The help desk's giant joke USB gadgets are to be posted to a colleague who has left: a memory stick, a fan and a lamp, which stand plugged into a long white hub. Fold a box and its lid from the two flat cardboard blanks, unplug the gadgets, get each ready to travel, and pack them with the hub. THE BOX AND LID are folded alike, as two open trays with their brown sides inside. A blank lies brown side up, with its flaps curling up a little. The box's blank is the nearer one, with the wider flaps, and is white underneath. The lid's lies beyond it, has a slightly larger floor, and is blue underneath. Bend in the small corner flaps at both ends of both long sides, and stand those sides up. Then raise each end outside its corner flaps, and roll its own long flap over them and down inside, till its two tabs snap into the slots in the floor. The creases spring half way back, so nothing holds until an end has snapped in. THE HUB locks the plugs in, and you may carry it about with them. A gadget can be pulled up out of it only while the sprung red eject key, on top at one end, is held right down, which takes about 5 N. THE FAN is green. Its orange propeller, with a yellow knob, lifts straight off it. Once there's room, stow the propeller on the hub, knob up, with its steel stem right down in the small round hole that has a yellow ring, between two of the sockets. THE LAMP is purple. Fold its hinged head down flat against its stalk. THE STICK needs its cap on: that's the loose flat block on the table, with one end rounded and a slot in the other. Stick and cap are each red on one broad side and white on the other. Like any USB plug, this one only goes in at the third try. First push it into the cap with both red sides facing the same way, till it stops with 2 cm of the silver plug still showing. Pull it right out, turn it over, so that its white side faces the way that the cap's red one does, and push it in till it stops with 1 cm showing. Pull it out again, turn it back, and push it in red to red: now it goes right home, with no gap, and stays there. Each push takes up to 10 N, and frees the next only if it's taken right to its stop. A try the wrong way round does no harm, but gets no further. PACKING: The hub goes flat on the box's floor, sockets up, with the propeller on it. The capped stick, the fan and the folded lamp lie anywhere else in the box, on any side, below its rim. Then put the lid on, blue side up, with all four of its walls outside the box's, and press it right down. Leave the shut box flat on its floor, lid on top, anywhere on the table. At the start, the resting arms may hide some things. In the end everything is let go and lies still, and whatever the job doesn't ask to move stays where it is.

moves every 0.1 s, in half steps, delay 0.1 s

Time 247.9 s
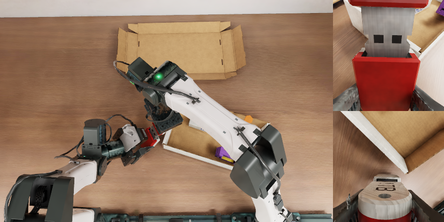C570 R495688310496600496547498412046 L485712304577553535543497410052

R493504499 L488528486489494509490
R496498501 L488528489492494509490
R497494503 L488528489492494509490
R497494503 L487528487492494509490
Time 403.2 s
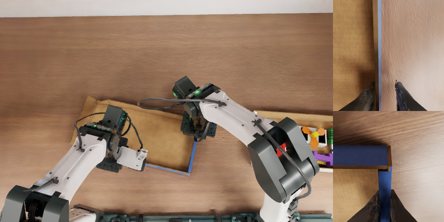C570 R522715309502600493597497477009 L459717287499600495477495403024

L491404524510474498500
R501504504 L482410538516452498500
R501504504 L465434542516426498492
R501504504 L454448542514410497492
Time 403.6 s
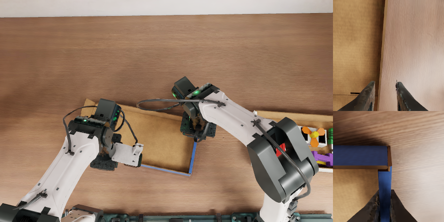C570 R522715308502600492598496479009 L456706287499600493491492401024

R501504504 L448456539514400497491
R501504504 L450462538514398497495
R501504504 L450464538514396497494
R501504504 L450464538514396497500
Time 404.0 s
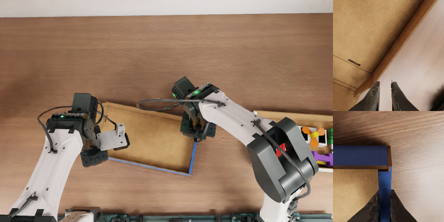C570 R522715308502600492598496479009 L446702290503600495545494411012

R501504504 L448464536513394498500
R501504504 L447464538513394498500
R501504504 L445466536513394498490
R501504504 L444468535510392498490
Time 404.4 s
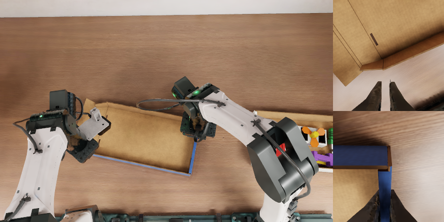C570 R522715308502600492598496479009 L438699293505600500584496446000

R501504504 L461474529508424500500
R501504504 L478478526507454501500
R501504504 L490480521507478501500
R501504504 L490480521509488503500
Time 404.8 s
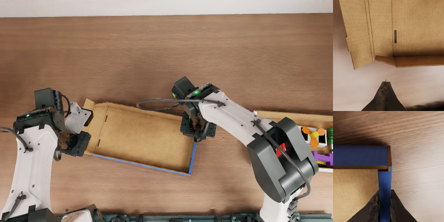C570 R522715308502600492598496479009 L434698294505600502596496473000

R501504504 L492480520507492504500
R501504504 L492480520507494504500
R501504504 L492480520507494504500
R501504504 L492482520507496504500
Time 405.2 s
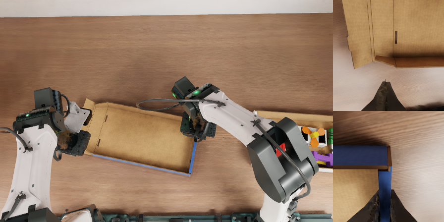C570 R522715308502600492598496479009 L434698295506600502597495475000

R501504504 L492482520507496504500
R501504504 L492482520507496504500
R501504504 L492482520507496504500
R501504504 L492482520507496504500
R501504504 L492482520507496504500
R501504504 L492482520507496504500
R501504504 L492486514507498504500
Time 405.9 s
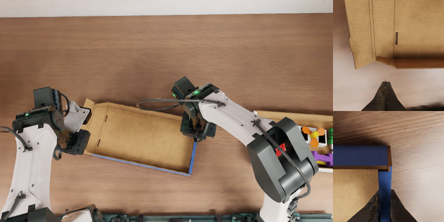C570 R522715309502600492598496479009 L434697296505600503597496476000

R501504504 L494492509
R501504504 L496494501
R501504504 L496494501
R501504504 L496494501
R501504504 L494494503
R501504504 L494494503
R501504504 L496494504
R501504504 L497494503
R501504504 L496496501
R501504504 L496496501
R501504504 L484518485493500504500
R501504504 L474542467486498506500
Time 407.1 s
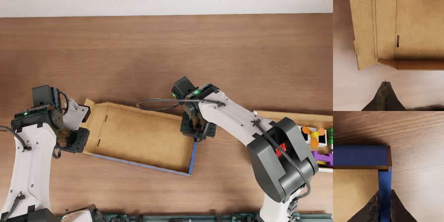C570 R522715309502600492598496479009 L433696296505600504597496477000

R501504504 L471550461483500506500
R501504504 L478568462485502507500
R501504504 L483578472490506507500
R501504504 L488584475490506504500
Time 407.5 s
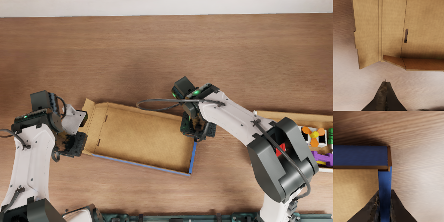C570 R522715309502600492598496479009 L430705294504600501598497480000

R501504504 L492584473489504503500
R501504504 L494558477492504503500
R501504504 L497532477492504503500
R501504504 L506514506496504504500
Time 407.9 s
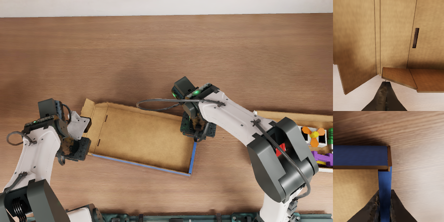C570 R522715309502600492598496479009 L430714293505600499598495480000

R501504504 L516512529496504504500
R501504504 L532510542497504506500
R501504504 L540500550500500506500
R503504503 L527498535503498506500
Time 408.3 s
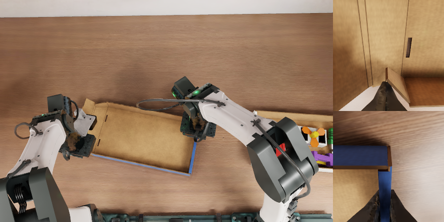C570 R522715309502600492598496479009 L434716296504600495597495477000

R503504503 L510498521503496506500
R501504501 L497456511501498504500
R501504501 L493412513
R503504503 L495420548506502506500
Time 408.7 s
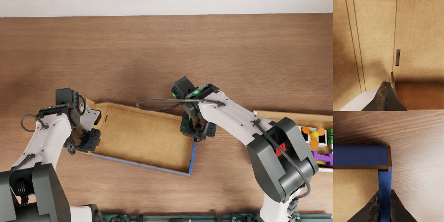C570 R522715309502600492598496479009 L436712298504600493598494479000

R501504504 L500448581513502507500
R501504504 L506480589506502506500
R501504504 L510500579
R501504504 L510504579
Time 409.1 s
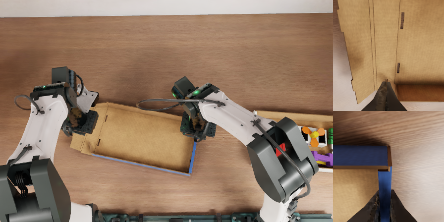C570 R522715309502600492598496479009 L437704311504600497597496478000

R501504504 L509500583
R501504504 L507500562
R501504504 L507502562
R501504501 L510502568
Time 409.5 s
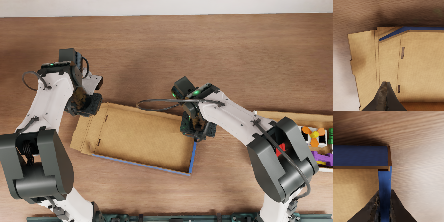C570 R522715309502600492598496479009 L438704324504600497598496478000

R503504503 L511502583
R501504504 L508504561
R500504503 L507520551
R501504504 L505536549
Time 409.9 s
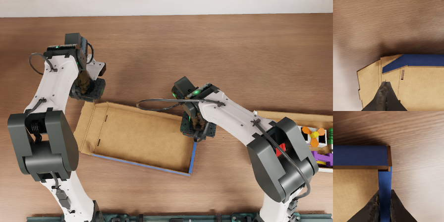C570 R522715309502600492598496479009 L439704336504600497598496478000

R501504504 L505562535
R503504503 L503580514
R503504503 L501558499
R501504504 L501538482493502504500
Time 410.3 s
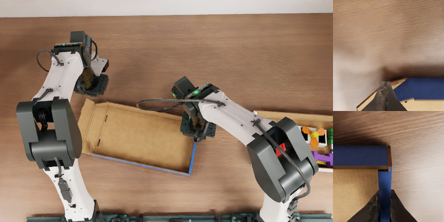C570 R522715309502600492598496479009 L440712343503600499598496479000

R501504504 L502524458493502504500
R501504504 L500518436496502504500
R503504503 L511508422496502504500
R500504503 L520486430503502506500
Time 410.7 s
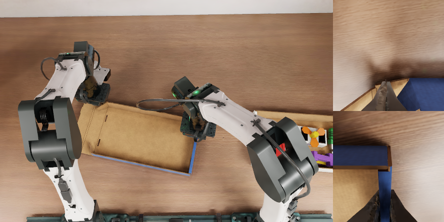C570 R522715309502600492598496479009 L440718334504600494598495479000

R503504503 L518482459506502506500
R503504503 L512488476503502506500
R501504501 L501454490
R501504504 L494416492
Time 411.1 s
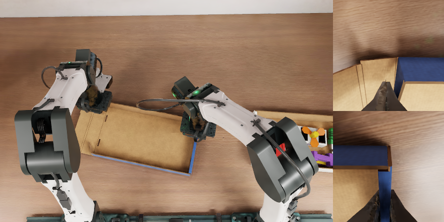C570 R522715309502600492598496479009 L442716330504600495598495479000

R501504504 L469412492504502493500
R503504503 L445424502510502481500
R501504504 L426456484504502470500
R501504504 L426478473501506465500
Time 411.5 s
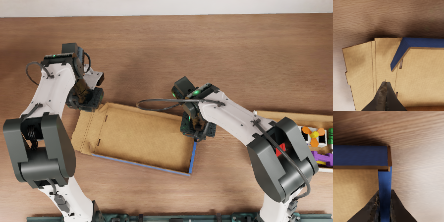C570 R522715309502600492598496479009 L437706326509599491598489483000

R501504504 L453488482504512470500
R501504504 L459498485504514465500
R501504504 L454506481499514460500
R503504503 L454522481498512453500
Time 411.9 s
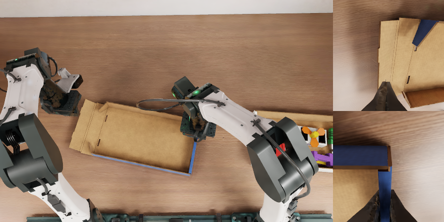C570 R522715309502600492598496479009 L426703322526596489595473485000

R503504503 L466532489501512453500
R501504504 L492542500502512455500
R501504504 L509544506504512459500
R501504504 L514536508507510467500
